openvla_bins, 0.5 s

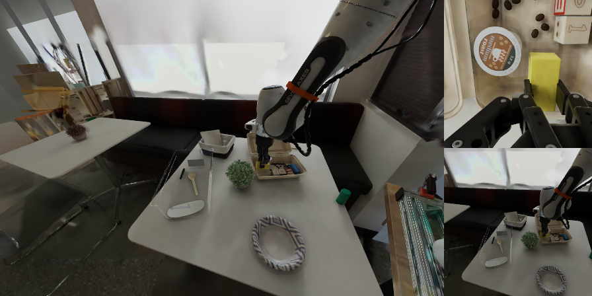R 187 73 688, 6 82 58, 1 58 -82, 29. Camera 518, -7 -83 -56

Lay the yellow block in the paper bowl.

119 149 43 129 93 105 0
